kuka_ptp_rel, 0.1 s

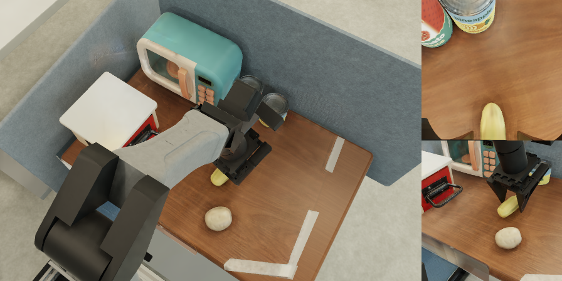R joints -1 98 60 -32 6 13, 329 -13 26, 33 -12 -94, -25 -97 3, 60. Camera 67 -134 747, 38 23 -90, 53 -85 0

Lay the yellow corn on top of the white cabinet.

PTP_REL {A1 0.00, A2 -0.04, A3 -0.11, A4 0.00, A5 0.01, A6 -0.01}
GRIP(60.5)
